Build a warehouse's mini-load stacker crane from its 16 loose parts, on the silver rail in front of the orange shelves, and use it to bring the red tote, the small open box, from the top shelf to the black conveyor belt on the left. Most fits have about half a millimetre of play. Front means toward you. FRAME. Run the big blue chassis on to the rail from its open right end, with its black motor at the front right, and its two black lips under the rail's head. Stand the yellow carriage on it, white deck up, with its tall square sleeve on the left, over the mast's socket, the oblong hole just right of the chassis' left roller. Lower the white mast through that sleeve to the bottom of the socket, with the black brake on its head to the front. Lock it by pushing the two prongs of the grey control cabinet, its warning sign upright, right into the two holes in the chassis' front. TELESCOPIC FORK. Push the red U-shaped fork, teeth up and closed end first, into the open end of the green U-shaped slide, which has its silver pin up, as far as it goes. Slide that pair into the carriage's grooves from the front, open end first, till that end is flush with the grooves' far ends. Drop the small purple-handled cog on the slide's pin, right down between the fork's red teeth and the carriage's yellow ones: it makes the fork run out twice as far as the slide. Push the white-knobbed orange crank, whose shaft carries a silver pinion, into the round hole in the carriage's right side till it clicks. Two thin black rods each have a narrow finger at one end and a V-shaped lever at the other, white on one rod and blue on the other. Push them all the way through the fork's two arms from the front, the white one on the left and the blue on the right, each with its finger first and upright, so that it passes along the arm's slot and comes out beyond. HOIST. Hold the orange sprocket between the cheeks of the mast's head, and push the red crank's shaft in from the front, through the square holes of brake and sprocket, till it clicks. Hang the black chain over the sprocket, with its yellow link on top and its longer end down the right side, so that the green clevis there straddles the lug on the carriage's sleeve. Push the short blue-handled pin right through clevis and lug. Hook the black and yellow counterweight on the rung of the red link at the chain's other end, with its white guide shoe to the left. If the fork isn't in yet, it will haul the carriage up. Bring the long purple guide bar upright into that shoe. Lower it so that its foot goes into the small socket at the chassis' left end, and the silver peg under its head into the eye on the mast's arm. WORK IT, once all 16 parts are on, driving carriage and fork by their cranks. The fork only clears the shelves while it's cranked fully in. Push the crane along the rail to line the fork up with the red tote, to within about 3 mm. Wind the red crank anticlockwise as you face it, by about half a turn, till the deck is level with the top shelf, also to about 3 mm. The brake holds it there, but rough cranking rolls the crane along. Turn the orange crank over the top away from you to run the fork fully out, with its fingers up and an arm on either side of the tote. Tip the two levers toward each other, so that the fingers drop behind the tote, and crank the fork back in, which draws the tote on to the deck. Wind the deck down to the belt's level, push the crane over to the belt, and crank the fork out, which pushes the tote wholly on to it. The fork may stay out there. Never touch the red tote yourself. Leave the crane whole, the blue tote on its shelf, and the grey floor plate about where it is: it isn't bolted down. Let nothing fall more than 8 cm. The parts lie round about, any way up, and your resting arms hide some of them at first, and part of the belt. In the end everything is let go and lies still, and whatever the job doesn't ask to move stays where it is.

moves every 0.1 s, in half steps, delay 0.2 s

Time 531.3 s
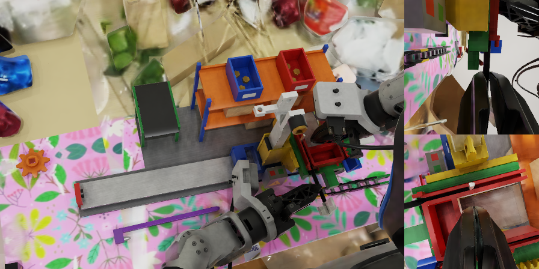C563 R562659328450587498498501600000e614607300 L562659310585505552505400501005e503638251

L497498508
L497500508
L497500508
L497500508
L498500506
L496500505
L498498506
L498498506
L496500505
L496500505
L498498506
L498498506
L496498505
L498500506
L499498504
L497500503
L499500504
L499498504
L497500503
L499498504
L499500504
L499498504502498501521
L497498503502498501521
L499498504500498500514
hold
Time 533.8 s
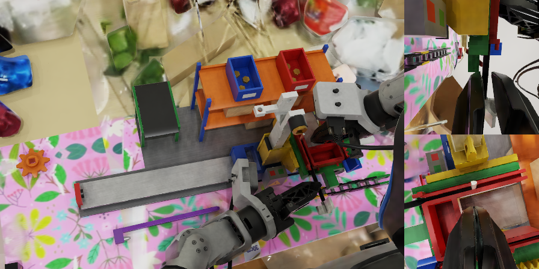C563 R562659328450587498497501600000e614607300 L562659310585505553505400501023e503638251

hold
L499496502
L499496502
L499496502
hold
L500496500
L499496502
L499496502
L499496502
L499496502
L499496502
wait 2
